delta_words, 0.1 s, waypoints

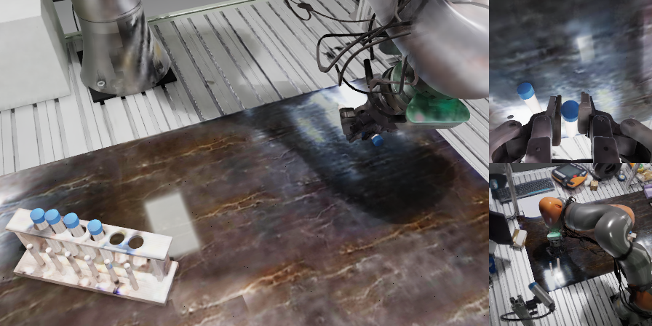R 206 552 557, -16 90 41, -98 -11 -15, 19. Camera 607, 0 75 66, 100 0 0

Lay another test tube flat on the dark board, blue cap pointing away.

R right 2 down 24 away 2 tipaway 6 ccw 7 tipright 5 close 19
